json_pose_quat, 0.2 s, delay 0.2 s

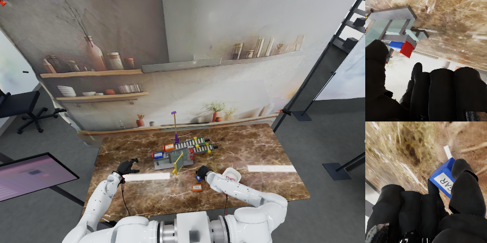R 417 -143 26, -2 8 -100, -94 -33 -1, 37, tips 3 -114 211, 11 -169 195, -24 -127 100, -12 -129 91, 9 -120 82. L 462 347 145, 15 -80 -58, 98 19 0, 54, tips -41 110 206, -24 173 201, -28 125 101, -16 122 93, 2 118 86. Camera -85 28 1237, 66 -3 -75, -7 -100 -2
{"right": {"position": [0.417, -0.143, 0.026], "rotation": [0.027, -0.816, 0.576, 0.032], "gripper": 0.037, "thumb": [0.003, -0.114, 0.211], "index": [0.011, -0.169, 0.195], "middle": [-0.024, -0.127, 0.100], "ring": [-0.012, -0.129, 0.091], "little": [0.009, -0.120, 0.082]}, "left": {"position": [0.462, 0.347, 0.145], "rotation": [0.352, 0.568, 0.685, -0.291], "gripper": 0.054, "thumb": [-0.041, 0.110, 0.206], "index": [-0.024, 0.173, 0.201], "middle": [-0.028, 0.125, 0.101], "ring": [-0.016, 0.122, 0.093], "little": [0.002, 0.118, 0.086]}}

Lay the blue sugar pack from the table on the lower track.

{"right": {"position": [0.415, -0.131, 0.053], "rotation": [0.029, -0.802, 0.596, 0.034], "gripper": 0.000, "thumb": [0.002, -0.115, 0.211]}, "left": {"rotation": [0.352, 0.568, 0.685, -0.290], "gripper": 0.056, "thumb": [-0.040, 0.110, 0.206]}}
